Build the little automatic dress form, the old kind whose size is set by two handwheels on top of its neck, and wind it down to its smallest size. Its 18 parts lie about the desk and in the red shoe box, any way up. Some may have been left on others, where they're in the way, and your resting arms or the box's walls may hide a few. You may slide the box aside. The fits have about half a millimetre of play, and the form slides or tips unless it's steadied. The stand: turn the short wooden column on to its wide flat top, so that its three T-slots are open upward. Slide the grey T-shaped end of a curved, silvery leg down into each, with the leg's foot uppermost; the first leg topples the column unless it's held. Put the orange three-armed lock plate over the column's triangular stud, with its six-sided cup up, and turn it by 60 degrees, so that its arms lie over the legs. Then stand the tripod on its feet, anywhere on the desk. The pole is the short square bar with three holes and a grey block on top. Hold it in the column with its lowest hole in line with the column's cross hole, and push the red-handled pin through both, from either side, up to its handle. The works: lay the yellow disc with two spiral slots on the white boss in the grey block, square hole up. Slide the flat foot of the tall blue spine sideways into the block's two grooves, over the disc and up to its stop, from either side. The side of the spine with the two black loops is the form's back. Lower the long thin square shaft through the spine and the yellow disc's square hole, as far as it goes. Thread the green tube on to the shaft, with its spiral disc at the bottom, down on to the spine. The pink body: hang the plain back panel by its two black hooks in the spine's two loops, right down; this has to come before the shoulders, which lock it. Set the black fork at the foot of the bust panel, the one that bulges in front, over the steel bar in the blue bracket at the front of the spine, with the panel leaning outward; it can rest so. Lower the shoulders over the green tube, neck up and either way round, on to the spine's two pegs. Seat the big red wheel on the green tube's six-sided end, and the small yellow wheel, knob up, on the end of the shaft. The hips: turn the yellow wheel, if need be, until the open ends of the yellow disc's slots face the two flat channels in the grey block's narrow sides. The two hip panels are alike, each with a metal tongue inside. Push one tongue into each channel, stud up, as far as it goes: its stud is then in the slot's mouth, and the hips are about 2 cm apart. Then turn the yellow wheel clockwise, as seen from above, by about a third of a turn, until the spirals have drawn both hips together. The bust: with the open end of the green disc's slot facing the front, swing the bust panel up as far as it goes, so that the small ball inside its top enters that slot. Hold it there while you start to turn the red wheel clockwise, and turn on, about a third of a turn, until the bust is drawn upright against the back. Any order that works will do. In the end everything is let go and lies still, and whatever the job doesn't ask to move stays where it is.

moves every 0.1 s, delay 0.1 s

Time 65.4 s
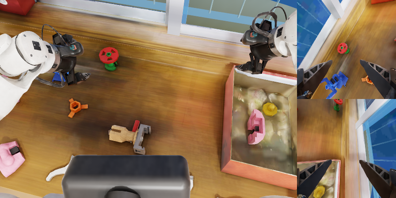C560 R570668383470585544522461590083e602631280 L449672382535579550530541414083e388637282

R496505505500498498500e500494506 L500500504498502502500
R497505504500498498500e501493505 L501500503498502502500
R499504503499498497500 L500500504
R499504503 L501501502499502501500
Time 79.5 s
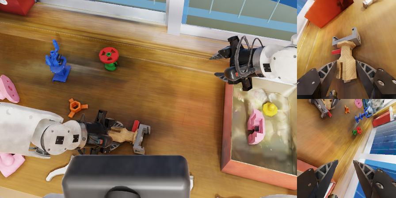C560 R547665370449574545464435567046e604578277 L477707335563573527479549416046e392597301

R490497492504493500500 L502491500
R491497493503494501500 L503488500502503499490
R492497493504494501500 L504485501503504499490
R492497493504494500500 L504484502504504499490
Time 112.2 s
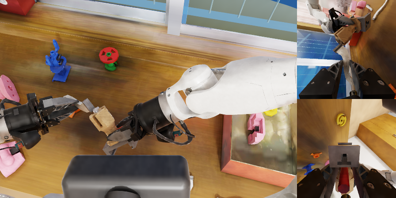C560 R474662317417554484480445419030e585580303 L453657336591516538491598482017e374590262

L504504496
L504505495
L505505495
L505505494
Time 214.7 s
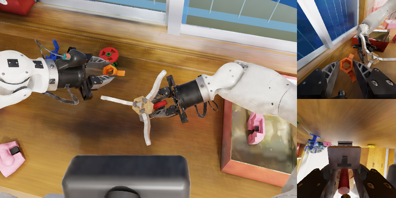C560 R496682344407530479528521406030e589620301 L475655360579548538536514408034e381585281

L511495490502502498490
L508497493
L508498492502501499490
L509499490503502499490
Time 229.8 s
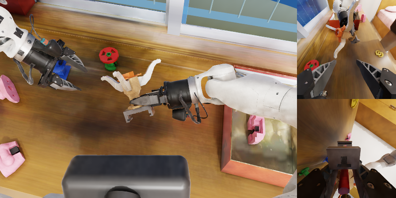C560 R487676349403523494484420442030e590619301 L450668360570570486481500402060e394585300

R494497500483505500490
R494497500483505500490
R494496500483505501490
R493496500483505502490
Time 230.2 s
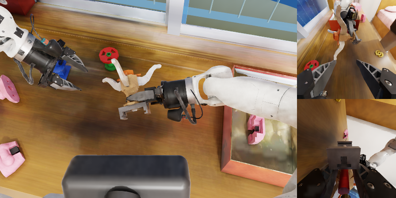C560 R485675351403522498480408467030e590618301 L451668360570570486480500402060e394585300

R493498500482505502490
R493498500482504501490
R493498500483504502490
R493497500483505502490
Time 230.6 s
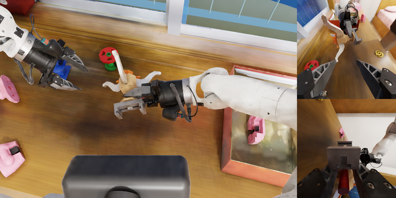C560 R482675352402520501480402494030e590619301 L451668360570570486480500402060e394585300

R494498500482505502490
R493498499482504502490
R493500499482504502490
R493500499483504503490
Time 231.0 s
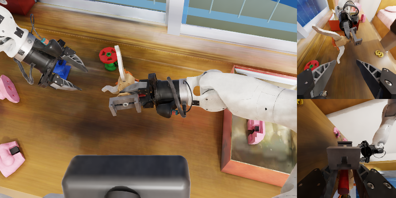C560 R480675353402518504483404522030e589619302 L451668360570570486480500402060e394585300

R494499500483504503490
R494500499482504502490
R494500500482504502490
R493499500483504503490
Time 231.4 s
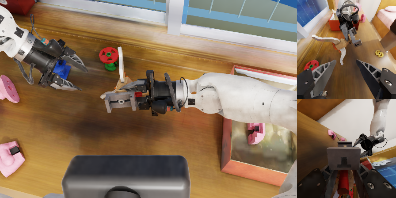C560 R478676354402517508489413549030e587620303 L451668360570570486480500402060e394585300

R493499500483504504490
R494500500483504504490
R494500500483504504490e494497506
R494501501483504503490e494497505
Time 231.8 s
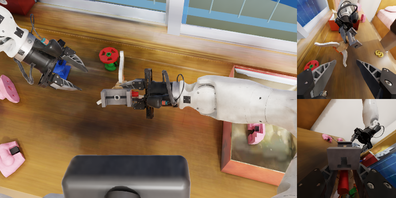C560 R475676355402514511498429571030e585620304 L451668360570570486480500402060e394585300

R494500501483503503490
R494499502483503504490
R494500501483503504490
R494502501483504504490
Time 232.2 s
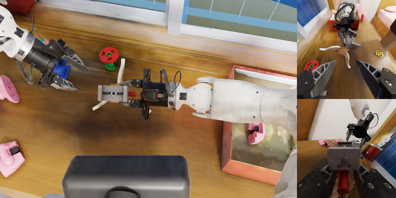C560 R473677356402513514506451587030e583620306 L451668360570570486480500402060e394585300

R494502501483504505490
R494502501483504505490
R494501501484504505490
R494500502484503505490
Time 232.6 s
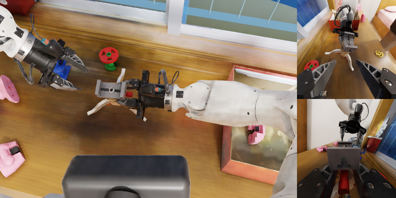C560 R471679357402511517514477596030e582622307 L451668360570570486480500402060e394585300

R495503501487502504490
R496504501491502503490
R497505501493502503490
R496503501494501503490
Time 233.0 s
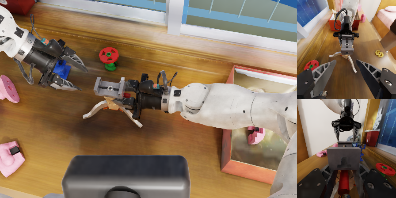C560 R469681357402510519519496598030e580624307 L451668360570570486480500402060e394585300

R497501500497501502490
R499501500
R499502500
R499502500
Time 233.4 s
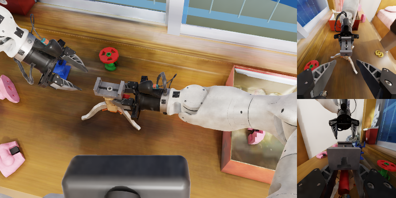C560 R468683358403510520521502598030e579626307 L451668360570570486480500402060e394585300

R499502499
R500501499
R499501499
R499502499
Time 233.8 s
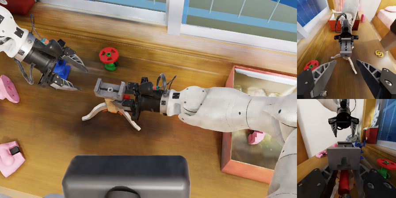C560 R468685358403510521521502598030e578627307 L451668360570570486480500402060e394585300

R499502499
R499502499
R499502499
R499502498
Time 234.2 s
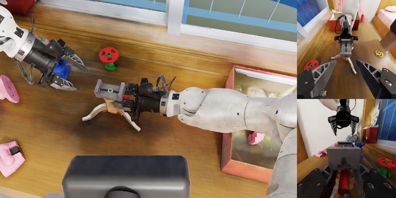C560 R468687358403510521521502598030e578628307 L451668360570570486480500402060e394585300

R500502498
R499502498
R499501499
hold
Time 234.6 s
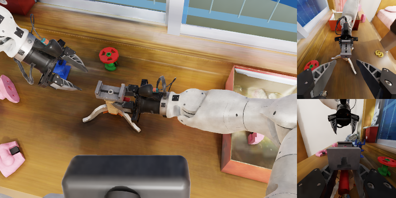C560 R468688358403510521521502598030e577629307 L451668360570570486480500402060e394585300

R500498499
R499498499
R499498499
R499497499
R500497498
R500497499
R500497499
R500498500
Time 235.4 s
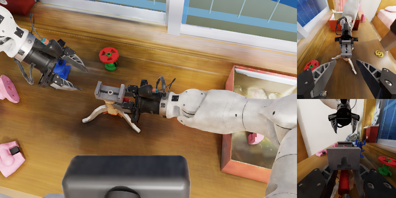C560 R468689358403510520521502598030e577629307 L451668360570570486480500402060e394585300

R500497500
R500498500
R500498499
R500500499
R499501499
R499501499
R499501498
R500502499
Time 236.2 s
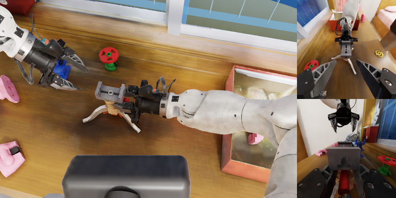C560 R468689358403510521521501598030e576630307 L451668360570570486480500402060e394585300

R500503499
R500504498
R500504498
R500506498
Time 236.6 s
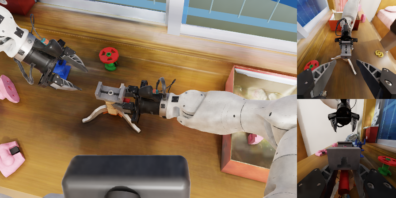C560 R468690358403509521521501598030e576631307 L451668360570570486480500402060e394585300

R501507498
R501506497
R500500500500500500490
hold
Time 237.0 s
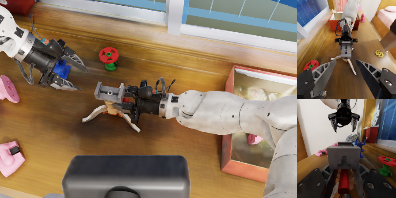C560 R468690358402508520520501598030e575631307 L451668360570570486480500402060e394585300

hold
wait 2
R500501499500500500518
R500501499500500500518
R500501499500500500515
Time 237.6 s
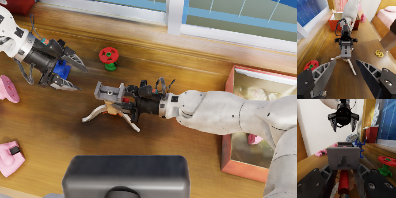C560 R468690358402508520521501598038e575631307 L451668360570570486480500402060e394585300

hold
hold
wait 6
R504500499500500499500 L504504500
R507500499500500497500 L508508499
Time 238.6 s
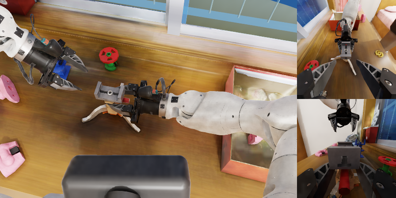C560 R468690358402508520521501598047e575631307 L451668361570570486480500402060e394585300

R510499501500500496500 L510511498
R510497501500500497500 L509512498
R510498500500500497500 L510512498
R510499500500500496500 L510511498
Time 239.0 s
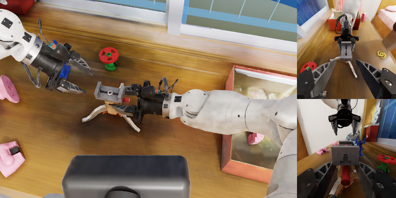C560 R471690357403512520520501598047e578629306 L455672360570570486480500402060e395586301

R507499501 L506507499
R506498501500500497483 L505507499
R506499500499500496483 L507508499
R507498501500500496490 L508508498
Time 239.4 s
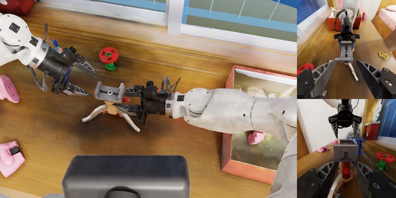C560 R473690356403517519520501598036e581626306 L458675360570570486480500402060e396587303

R506498501500500496500 L507508499
R506498501500500496500 L506507499
R504498501 L505506499
R504498501500501497500 L505505499
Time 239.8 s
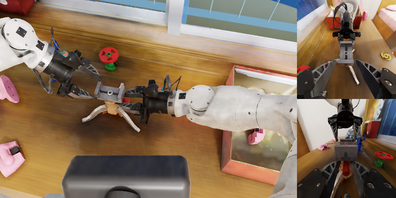C560 R475690356404522519519500598030e583623306 L460678359570570486480500402060e397588304

R505499501499501496500 L505505499
R504498501500500497500 L504505499
R504498501500500497500 L504505499
R504499501 L504505500
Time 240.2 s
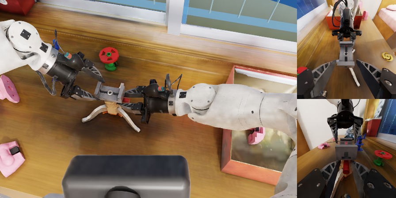C560 R476690356405526519520500598030e584621305 L462680359570570486480500402060e398588305

R504498502500500498500 L504504500
R504499501 L502504500
R503498501500500498500 L502503500
R503499500500500497500 L503503500
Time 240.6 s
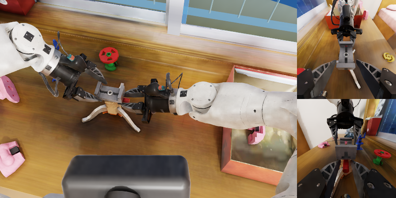C560 R477690355406529519520500598030e585620305 L463681358570570486480500402060e399589305

R502499502 L502503500
R502499502 L502503499
R502499502 L502503500
R502499502 L503504499
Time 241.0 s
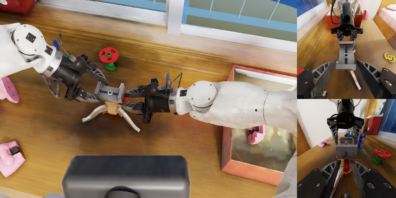C560 R478689355407531519520500598030e585619305 L464682358570570486480500402060e399589306

R502499502 L503504500
R501499502 L503503499
R501499502 L503503500
R501500501 L502503500
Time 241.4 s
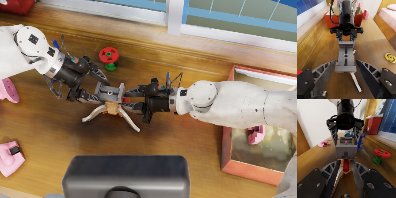C560 R478689355407531519520500598030e585619305 L466683358570570486480500402060e399590306

hold
hold
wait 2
R501500502
R501500502 L500500502
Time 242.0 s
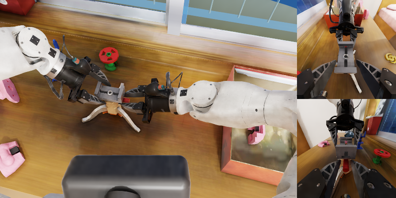C560 R478689356407531519520500598030e585619305 L466684358570570486480500402060e400590307

R500499501500500500470 L500500501500500500460
R500499500500500500470 L500500500500500500460
R500499500500500500484 L500500500500500500460
R499499499500499500487 L500500500500500500460
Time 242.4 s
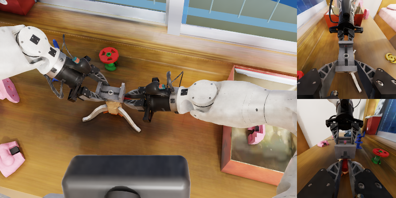C560 R478690356407531519520499598014e585619305 L466683358570570486480500402044e400590307

R499499499500499500487 L500501500500500500460
R499499499500500500487 L500501500500500500460
R498499499
R498499499
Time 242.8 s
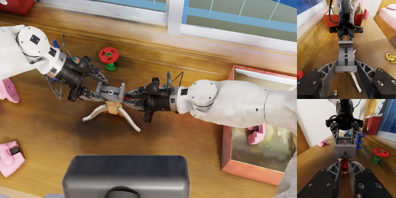C560 R479690356407531519520499598014e585618305 L466683358570570486480500402044e400590307

R499499499
hold
R499499499
R499499499
R499499499
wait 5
R499500500 L500500499
R500501501 L500499498
hold
hold
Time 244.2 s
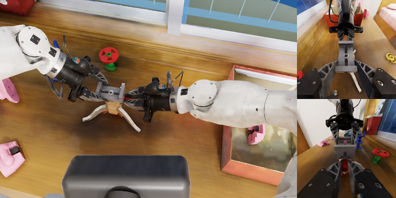C560 R478689356407531519520499598014e585618305 L466683358569571486480500402044e400590307

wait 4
R502501500
R503501500
R505501500
R506501500
R507501500
R507501500
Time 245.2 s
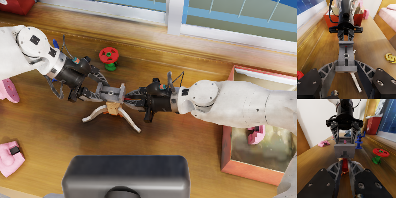C560 R479689356407531519520499598014e586619305 L466683358570570486480500402044e400590307

R505501500
R505500500
R506500500
R507501501
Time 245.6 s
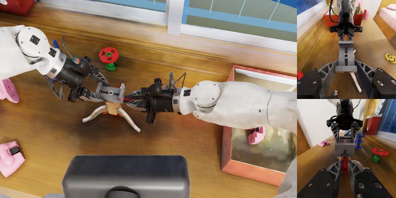C560 R481690355407531519520500598014e586618304 L466683358570570486480500402044e400590307

R506501501
R505501501
R506501500
R507500500
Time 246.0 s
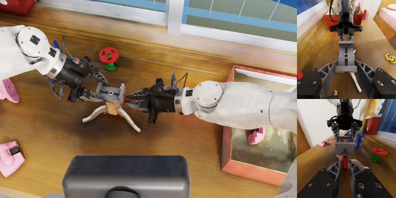C560 R482690355407531519520500598014e587618304 L466683358570570486480500402044e400590307

R507500500
R506501500
R505501501
R505500501
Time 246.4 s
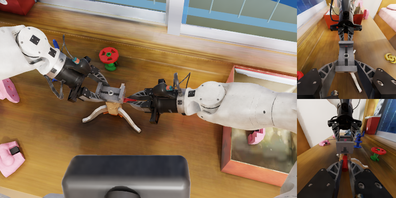C560 R483690355407531519520500598014e588618303 L466683358570570486480500402044e400590307

R506500500
R507501500
R507501500
R505500500
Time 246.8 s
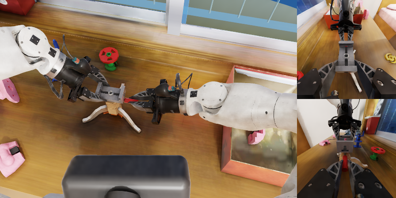C560 R485690355407531519520500598014e589618302 L466683358569571486480500402044e400590307

R503500501
R502500501
R502500501
R502500501
R502500501
R502500501
R502500501
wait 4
R502500500
R504500499
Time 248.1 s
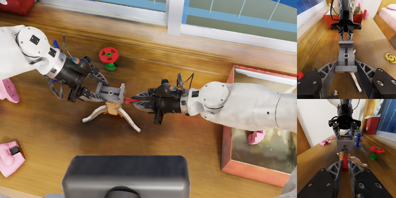C560 R486690354407531519520499598014e590617302 L466683358570570486480500402044e400590307

R503500500
hold
hold
L500499500
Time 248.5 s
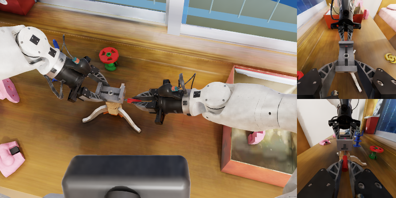C560 R487690355407532519520499598014e590617301 L466683358570570486480500402044e400590306

L500497500
L500496500
R498500499 L500495500
R498500499 L500495500
L500496500
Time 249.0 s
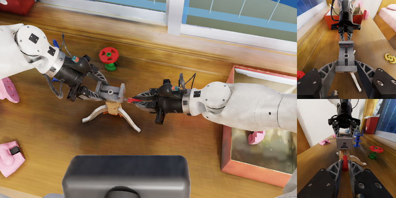C560 R487690355407531519520499598014e590617301 L466682358569571486480500402044e399589306

L500496500
L501496500
L501496500
L501496499
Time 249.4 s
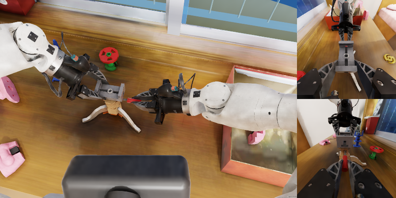C560 R487690355407531519520499598014e590617301 L466680358569571486480500402044e399588306

L501495499
L500495500
L500495500
L501497500
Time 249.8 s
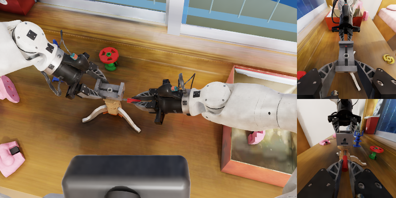C560 R487690355407531519520499598014e590617301 L466679358569571486480500402044e399588305

L501497500
L501496500
L501497500
hold
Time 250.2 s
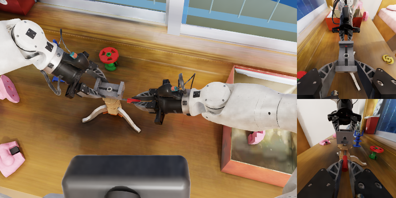C560 R487690355407531519520499598014e590617301 L466678358569571486480500402044e399587305

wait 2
R500499499 L501498500
R500499498 L501498500
R499500499
R499500501
